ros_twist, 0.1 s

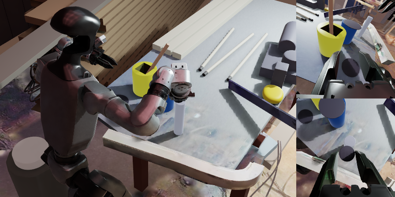R 240 -242 200, 39 38 -84, 72 -70 1, 32. L 248 126 137, 38 -88 -30, -84 -46 29, 38. Camera -428 -830 957, 51 56 -65, 74 -67 0

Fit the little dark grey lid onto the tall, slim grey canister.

right_twist: {linear: {x: 0.021, y: 0.012, z: -0.005}, angular: {x: 0.00, y: 0.00, z: 0.00}}
right_gripper: {position: 0.028}
left_twist: {linear: {x: 0.000, y: 0.000, z: 0.000}, angular: {x: 0.00, y: 0.00, z: 0.00}}
left_gripper: {position: 0.038}
